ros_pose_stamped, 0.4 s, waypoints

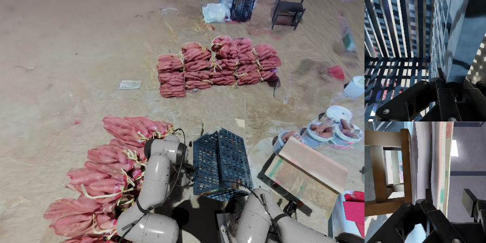R 127 -668 274, 71 -70 1, -1 1 100, 49. L 450 -63 167, 38 -77 -52, 7 58 -81, 12. Camera -93 77 1508, 61 -3 -79, -7 -100 -1
right_pose: {position: {x: 0.1271, y: -0.6684, z: 0.2743}, orientation: {x: 0.649, y: 0.273, z: 0.276, w: 0.655}}
right_gripper: {position: 0.0493}
left_pose: {position: {x: 0.4504, y: -0.0628, z: 0.1675}, orientation: {x: -0.059, y: 0.870, z: -0.453, w: 0.188}}
left_gripper: {position: 0.0119}

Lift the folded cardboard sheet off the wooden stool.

right_pose: {position: {x: 0.1725, y: -0.7220, z: 0.2731}, orientation: {x: 0.652, y: 0.273, z: 0.272, w: 0.652}}
left_pose: {position: {x: 0.4503, y: -0.0627, z: 0.1673}, orientation: {x: -0.059, y: 0.869, z: -0.453, w: 0.188}}
left_gripper: {position: 0.0001}
